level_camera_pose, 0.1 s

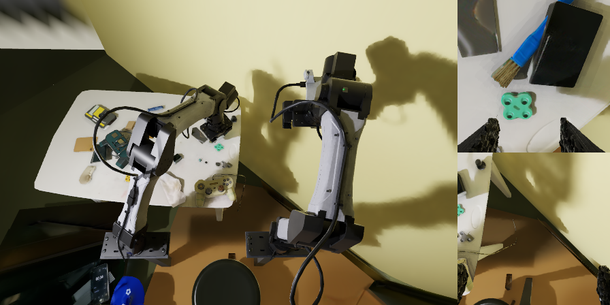R 215 550 417, -4 88 47, 100 3 2, 94. L -20 804 521, 6 99 10, 79 -11 60, 46. Camera 862, 2 87 49, 100 -3 0
R554638354496588547600503502094 L495701380506599510579489560046

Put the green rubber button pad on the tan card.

L496703377504600505578494562046
